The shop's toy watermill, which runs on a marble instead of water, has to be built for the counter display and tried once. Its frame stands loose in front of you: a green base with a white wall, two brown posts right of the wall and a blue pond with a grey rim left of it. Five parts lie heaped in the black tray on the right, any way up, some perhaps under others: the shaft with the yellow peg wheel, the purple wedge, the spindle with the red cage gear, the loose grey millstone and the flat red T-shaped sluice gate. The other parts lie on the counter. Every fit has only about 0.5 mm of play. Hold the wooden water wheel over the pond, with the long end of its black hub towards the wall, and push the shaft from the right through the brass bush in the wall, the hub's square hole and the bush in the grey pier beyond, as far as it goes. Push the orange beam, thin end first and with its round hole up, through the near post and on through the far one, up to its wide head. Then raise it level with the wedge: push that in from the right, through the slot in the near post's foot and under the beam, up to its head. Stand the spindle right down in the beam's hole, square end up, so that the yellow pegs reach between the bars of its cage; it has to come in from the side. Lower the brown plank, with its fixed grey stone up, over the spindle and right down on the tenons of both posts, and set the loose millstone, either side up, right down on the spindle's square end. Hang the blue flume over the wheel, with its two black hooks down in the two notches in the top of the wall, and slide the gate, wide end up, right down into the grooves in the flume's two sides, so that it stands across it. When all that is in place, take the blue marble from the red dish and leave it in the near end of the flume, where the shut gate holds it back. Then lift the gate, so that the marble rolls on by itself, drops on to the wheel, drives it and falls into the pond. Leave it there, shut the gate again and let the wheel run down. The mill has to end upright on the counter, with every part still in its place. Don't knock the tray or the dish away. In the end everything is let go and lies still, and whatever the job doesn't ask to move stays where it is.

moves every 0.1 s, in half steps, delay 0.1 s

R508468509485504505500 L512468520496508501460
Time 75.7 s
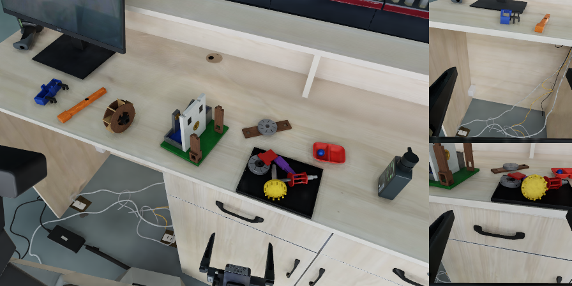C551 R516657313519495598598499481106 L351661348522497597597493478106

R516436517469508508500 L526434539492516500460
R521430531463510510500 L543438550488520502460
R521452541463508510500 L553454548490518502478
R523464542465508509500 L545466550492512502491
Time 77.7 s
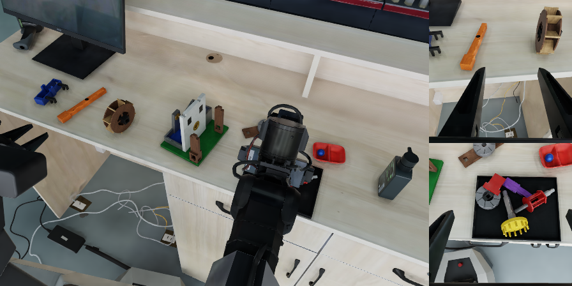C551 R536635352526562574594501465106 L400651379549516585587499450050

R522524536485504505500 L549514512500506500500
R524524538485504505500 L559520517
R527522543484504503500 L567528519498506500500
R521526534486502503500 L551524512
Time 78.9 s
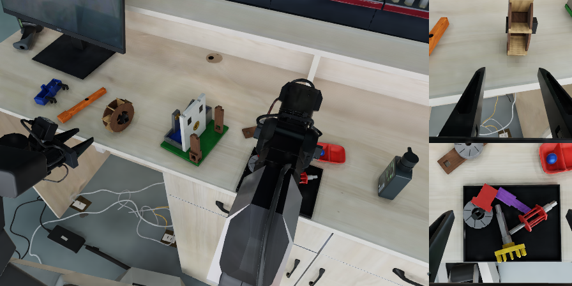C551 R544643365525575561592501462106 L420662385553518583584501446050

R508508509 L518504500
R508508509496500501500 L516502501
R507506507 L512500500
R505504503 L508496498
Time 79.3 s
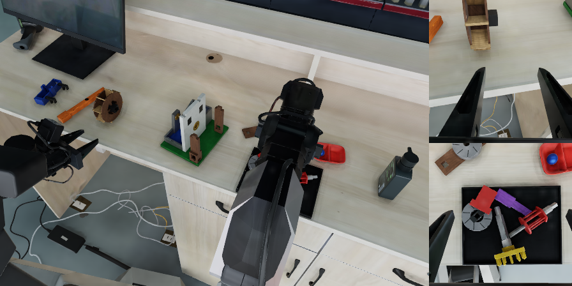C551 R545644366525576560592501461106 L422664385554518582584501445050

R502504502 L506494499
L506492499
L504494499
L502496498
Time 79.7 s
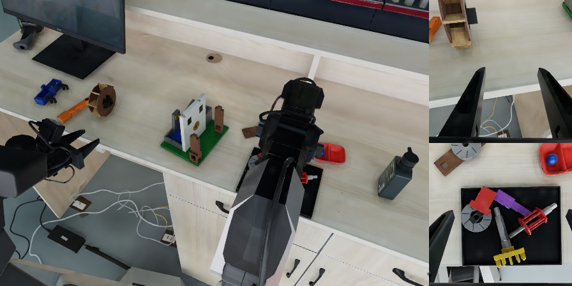C551 R545644366525576560592501461106 L422663385554518582584501445050

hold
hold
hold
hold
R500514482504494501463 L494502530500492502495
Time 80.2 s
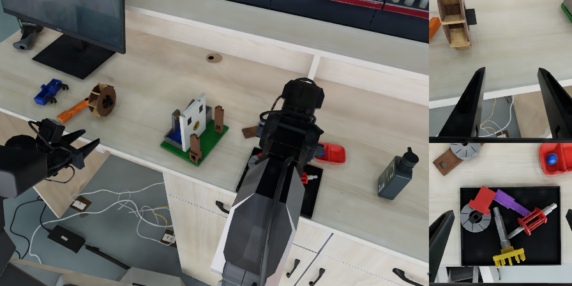C551 R545644366525577559592500461106 L422663385554518582584501445050

R502528461511486502463 L486504560500482502495
R504526460509492502478 L487506554500484502500
R504514458512494500495 L487508554500484502500
R499520455516488499500 L483504565502480502500
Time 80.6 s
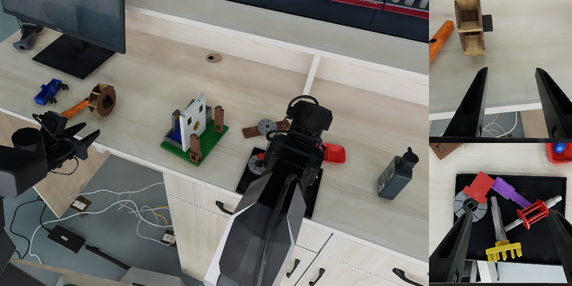C551 R545650362517573566596504471070 L421663394546517587588501453046

R495532444514490499500 L479506578502476502500
R493528446516492497500 L482508579500474502500
R495512466510496498500 L490506551500484502500
R493514467510498498500 L501504543500492500500
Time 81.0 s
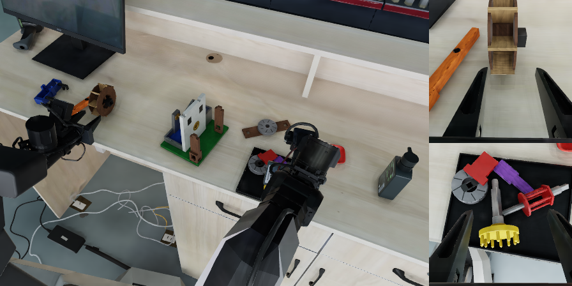C551 R543657352512569572597506478070 L418664407532516593594502467046

R487518466513492495500 L503508546500494500500
R489518467508496498500 L500508539
R493510475507498496500 L500508522
R492510479509496494500 L501502514
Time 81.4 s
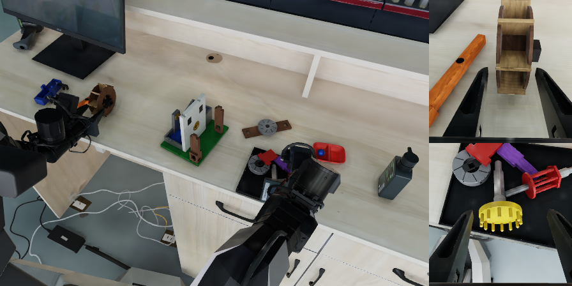C551 R542659348510563577598505483070 L418665413530516594595501470046

R489516476507496496500 L501502514
R492510483 L498504511
R495506487504500497500 L499504506
R492506489505498497500 L499502504
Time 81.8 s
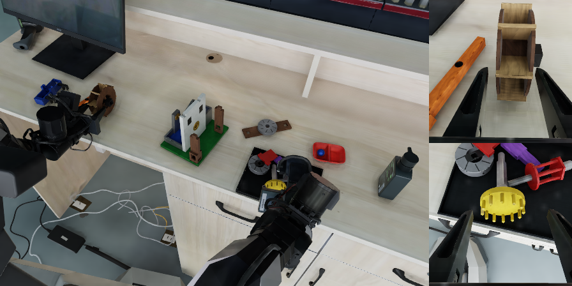C551 R540662344509561579599505485070 L419665415530516594595501470046

R491508487505498497500
R491508487505498497500 L498500502
R492506489 L498498502
R494506489504498499500
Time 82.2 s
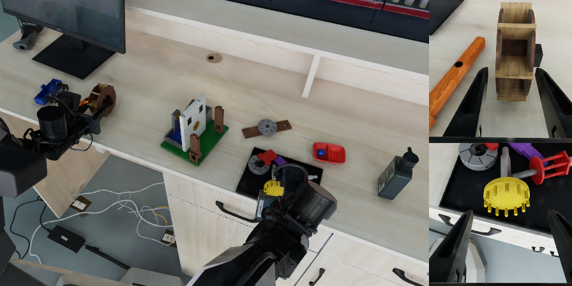C551 R538664342508558581599504487070 L419665415530516594595501470046

R497502495 L500498502500500500471
L500498502500500500471
L500498500500500500485
L498500500500500500489
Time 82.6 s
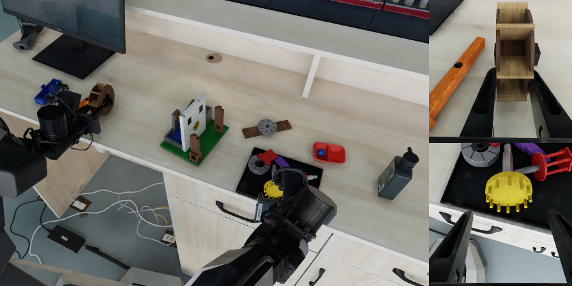C551 R538664342507557581599504488070 L419665415530516594595501470029

L498500500500500502489
L498500500500500502489
hold
hold
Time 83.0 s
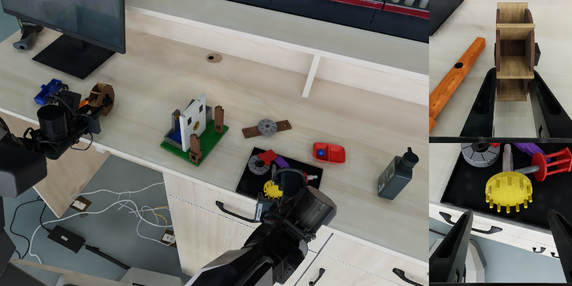C551 R538664342508557582599504488070 L419665415530516594595502470029

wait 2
R499512516
R500520529498502500500
R496526531
R494522522
R495518517
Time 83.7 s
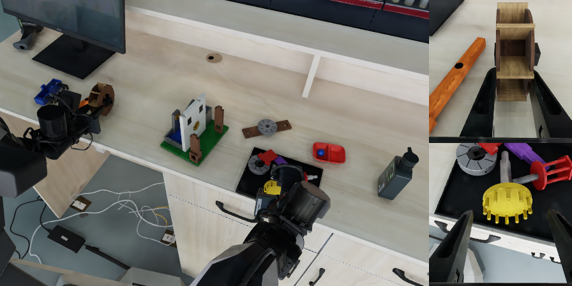C551 R539666346510556582599503486070 L419665415530516594595502470029

R497516517
R497516517
R497516515
R497514515
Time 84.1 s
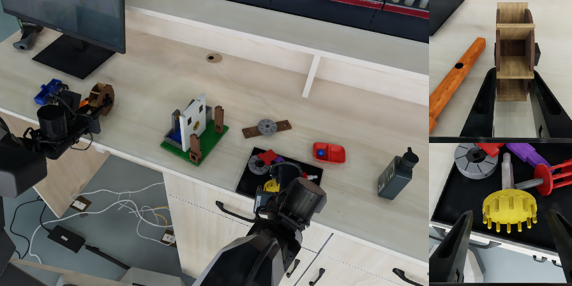C551 R539668349510556582599503486070 L419665415530516594595502470029

R498512511
R498512509
R500512508
R498512509
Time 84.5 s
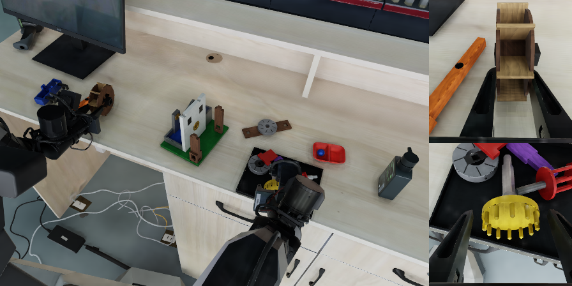C551 R539669351509556582599503487070 L419665415530516594595502470029

R497510507
R496506503498500500472
R498504502498500500472
R496502503498498500485
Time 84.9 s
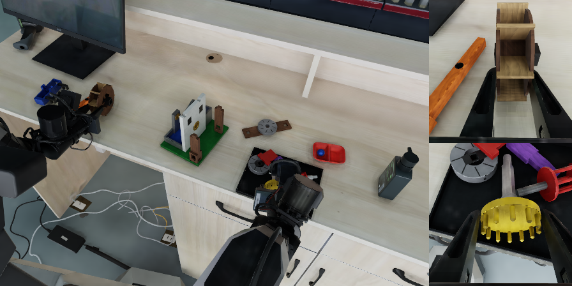C551 R539670351510557582599503486054 L419665415530516594595502470029

R498502502498498500489
R498504500500500502488
R498504500498500502488
hold
hold
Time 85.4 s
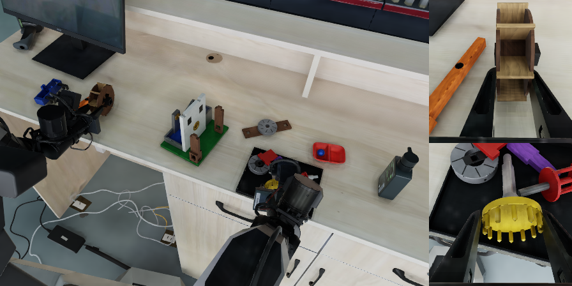C551 R539670352509557582599503487054 L419665415530516594595502470029

R498504498
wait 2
R498468502500498500490 L506468499
R496434503 L510436498
R490432512500490500490 L536432495504504497490
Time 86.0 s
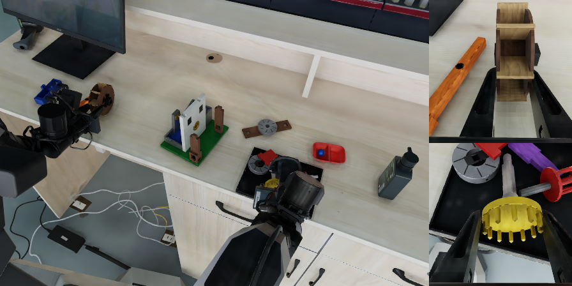C551 R538668351506562579599506487054 L419663415529520594595504470029

R490438522504482497490 L562434495509508492490
R492462520502484498490 L560460494507508494490
R492476520500484500490 L562474491505508497490
R486484523496480503490 L569478488505508497490
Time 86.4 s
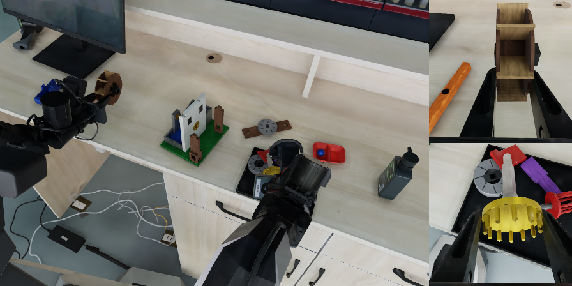C551 R535660354497561579600506499054 L429653415533515593594503466029

R487484525496480503490 L581476486505510497490
R494488520500486502490 L555480489505508497490
R491492518500486502490 L553480487505508495490
R486492519499480504490 L564478483505508495490
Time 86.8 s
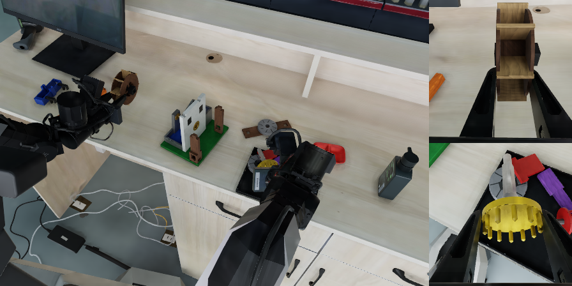C551 R532659358486564576599509511054 L440650413538513592592503461029

R484492524499478504490 L579472476505510495490
R493494518498488502490 L553480481504508497490
R493498516501488504490 L549480480505506495490
R488496519501482504490 L558480476505506495490
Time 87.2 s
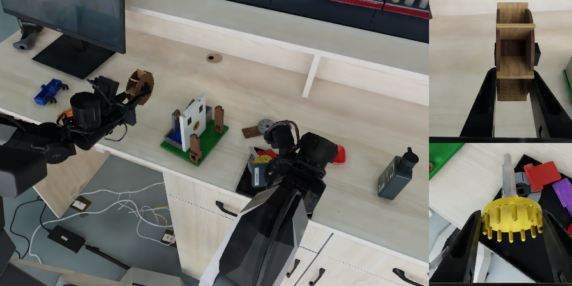C551 R529658360474564572596513523054 L450647410542510590590503458029

R489498518501484504490 L567480470505510495490
R486498521501482506490 L568480466505510497490
R482498522502478508490 L566478464505508495490
R488498521501484506490 L551480469503508495490
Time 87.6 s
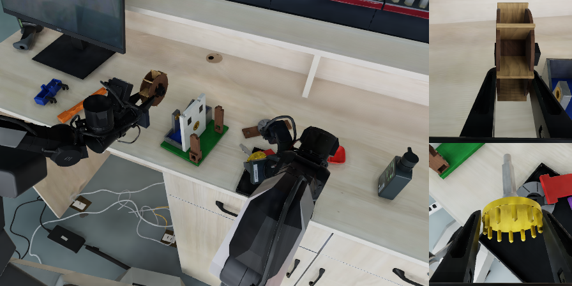C551 R525659363461563567591517536054 L463644404547508588588503453029

R486502521502482508490 L548482468503508495490
R477502525502474512490 L552480465503508495490
R474504532503470514490 L555480460505508495490
R473506536504468518490 L553484459505508495490
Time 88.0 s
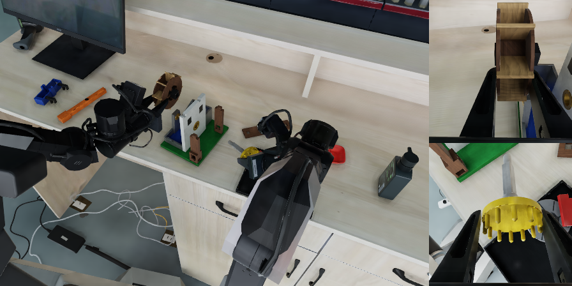C551 R521659367446559560582524552054 L472642398551505586586503448029

R475508536504470520490 L533492473501504496490
R477510535506472521490 L515498485
R476510533507476523490 L507498494
R480510533506480521490 L505498497
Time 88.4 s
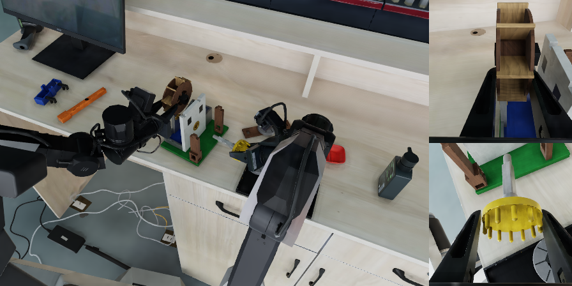C551 R515659373426546549565532568054 L476642395553505585585503447029

R485508528505484515490 L505498495
R488506523505488513490 L505496495
R490504520506492511490 L505496495
R491502518506494509490 L503498495
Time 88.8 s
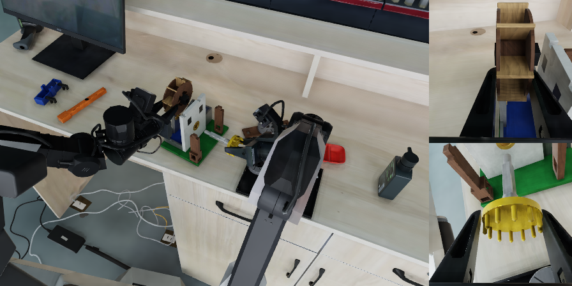C551 R512661377417537543555537575054 L476642395553505585585503447029

R493500516506494507490 L503496495
R496498511505496505490 L503496495
R496498509 L503498495
R491494508 L504500497
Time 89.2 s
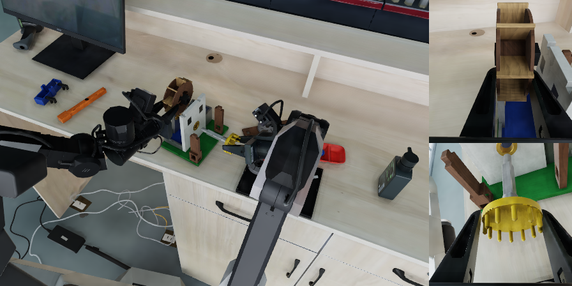C551 R510661379415533541551538577054 L476642395553504585585503447029

R489492508
R495492503
R500492502
R502492502
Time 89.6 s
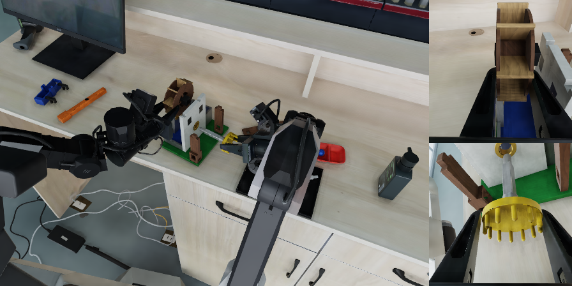C551 R509662380415533540551539577054 L477642394553504585585503447029

R502492502
R502492502
R502494502
R500496502
hold
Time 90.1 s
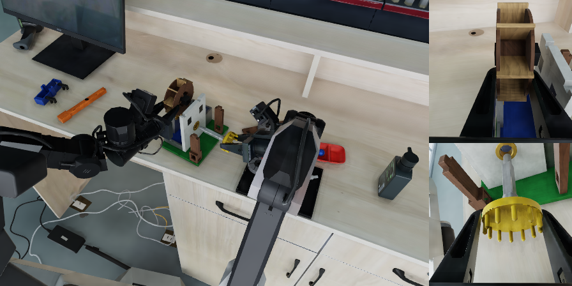C551 R509661380415533541551537577054 L477642394553504585585502447029

hold
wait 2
L505510493501502496490
L511520485501502494490
L510540488
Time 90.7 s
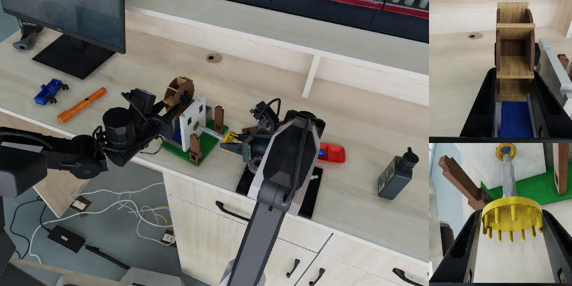C551 R509661380415533541551537577054 L478642393553500585585499447029

L507548494
L500540500
L498530500
L500526500
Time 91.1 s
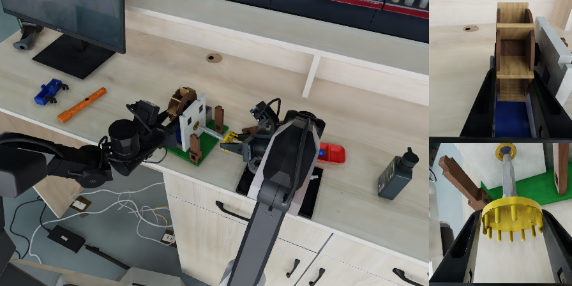C551 R509661380415533541551537577054 L479649393554502584584500446029

L500522498
L500514498
L500516500
L500518500
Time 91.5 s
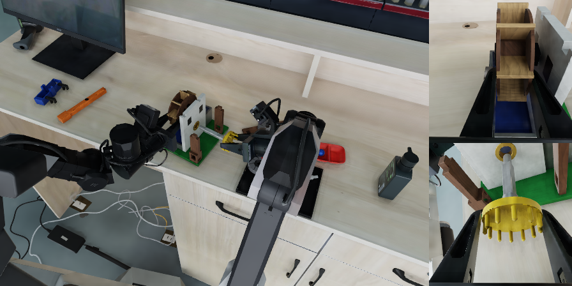C551 R509661380415533541551537577054 L479651392554501584584499446029

L500520500
L500520500
L500512500
L500508500
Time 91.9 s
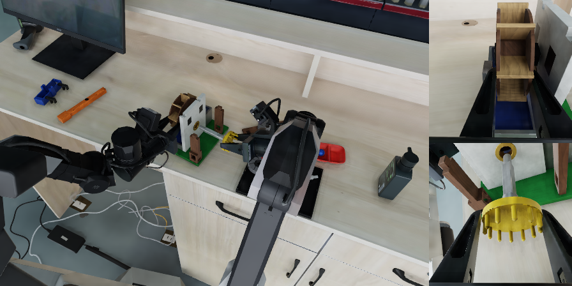C551 R509661380415533541551537577054 L479654392554501584584500446029

L500504500
L498504500
L498504500
hold
L496508501
L495514503
L495514503
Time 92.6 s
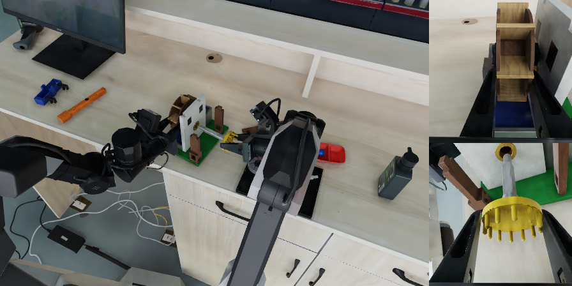C551 R509661380415533541551537577054 L479655392554501584584500446029

L496514503
L500516502
L500518502
L500512502
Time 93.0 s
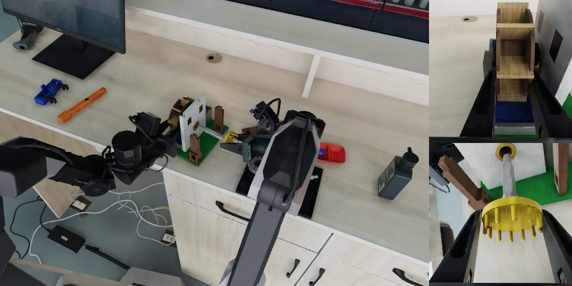C551 R509661380415533541551537577054 L479657392554501584584500446029

L500512500
L500512498
L500514498
L500514500
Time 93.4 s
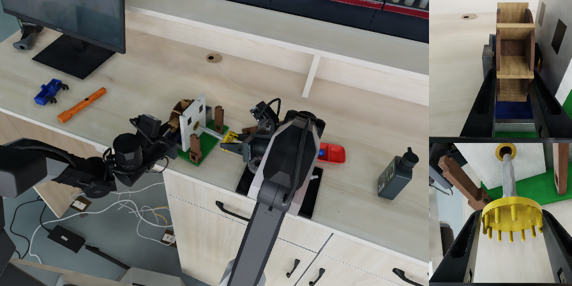C551 R509661380415533541551537577054 L479659392554501584584500446029

L499510504
L497504505
L496500503
hold
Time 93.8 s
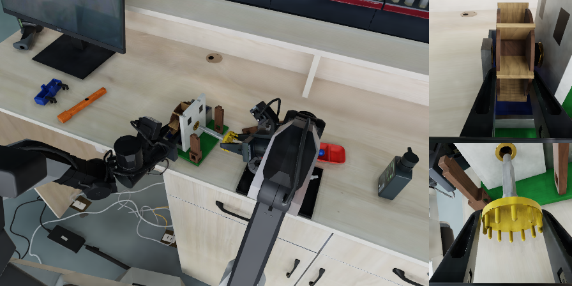C551 R509661380415533541551537577054 L479661392554502584584500446029

hold
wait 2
R494500501
R490502502
R486502501
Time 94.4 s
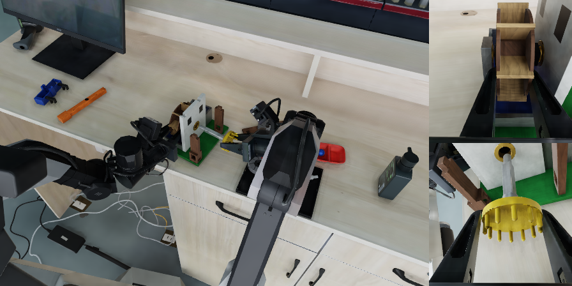C551 R509661381415533542552537577054 L479661392554502584584500446029

R484502503
R485500505
R487500505
R491500504
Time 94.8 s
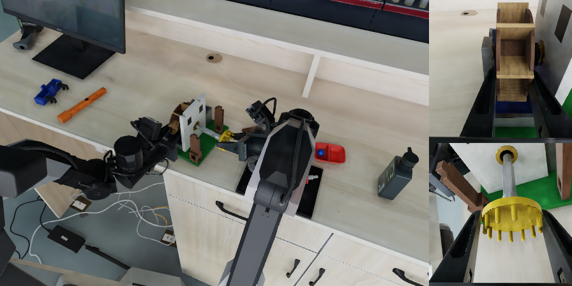C551 R506661381415532541552537577054 L478661392554502584584500446029

R489502504
R487504505
R489502504
R493498506
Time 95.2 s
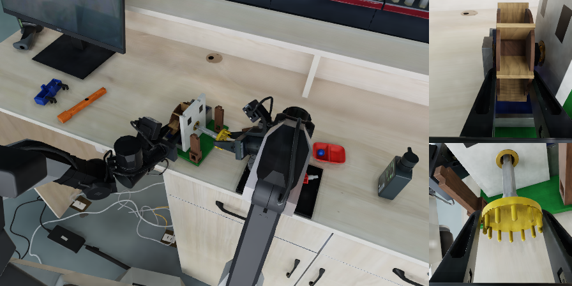C551 R504661382415532541551537577054 L478661392554502584584500446029

R493500506
R491502504
R489502504
R487502505
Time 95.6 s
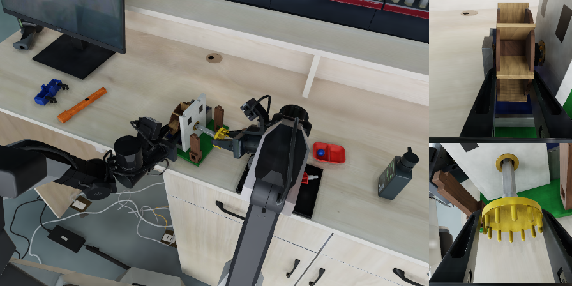C551 R503661383415532541552537577054 L478661392554502584584500446029

R485500507
R485500507
R487500507
R493500504
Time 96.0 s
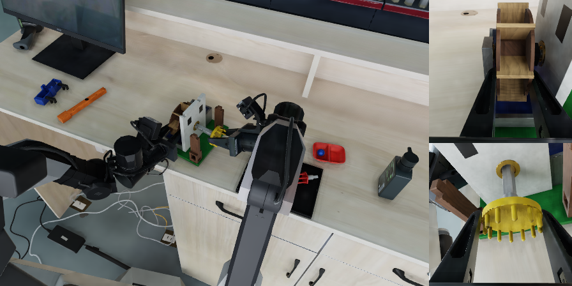C551 R501661385415532541551537577054 L478661392554502584584500446029

R495500503
R496502503
R495502503
R491502504
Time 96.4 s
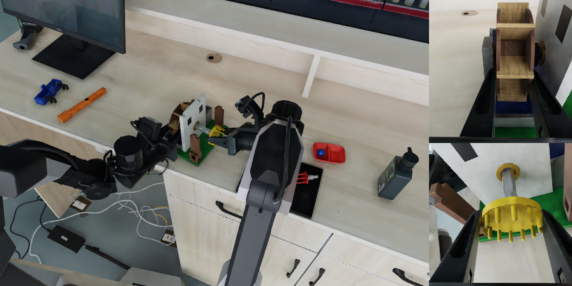C551 R500661385415532541551537577054 L478661392554502584584500446029

R487502505
R489502504
R487500505
R487500507
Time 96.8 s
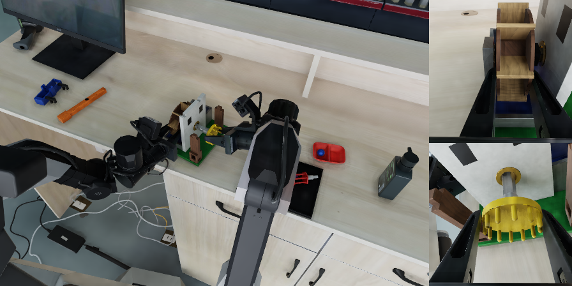C551 R499661386415532541552538577054 L478661393553502584584500447029

R487500507
R493502504
R498504502
hold
